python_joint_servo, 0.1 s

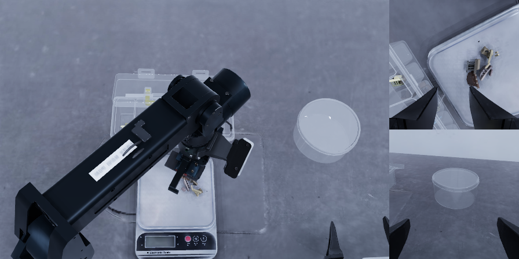R joints 0 1 1 -13 -5 -3, 238 -291 112, 97 8 -22, 9 -99 4, 88. L joints -44 133 134 -82 -4 73, 362 -11 99, 12 -3 -99, -90 43 -12, 30. Camera 8 14 892, 46 -3 -89, 2 -100 4
right.servo_j([-0.007, 0.012, 0.012, -0.220, -0.084, -0.054])
right.gripper.move(0.088)
left.servo_j([-0.769, 2.325, 2.333, -1.435, -0.068, 1.273])
left.gripper.move(0.030)

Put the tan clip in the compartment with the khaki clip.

left.servo_j([-0.789, 2.321, 2.333, -1.484, -0.047, 1.345])
left.gripper.move(0.029)
